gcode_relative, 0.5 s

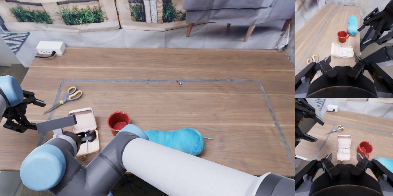R 367 288 193, 59 16 -79, 27 -96 1, 85. L 439 416 204, 11 -66 -75, -99 -17 0, 85. Camera 91 47 795, 58 0 -81, 1 -100 0

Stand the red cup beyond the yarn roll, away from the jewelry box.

T1 G91 G1 X70.3 Y-46.2 Z-48.3 A-8.1 B21.8 C0.9 S85.0
T2 G91 G1 X0.0 Y0.0 Z0.0 A0.0 B0.0 C0.0 S85.0
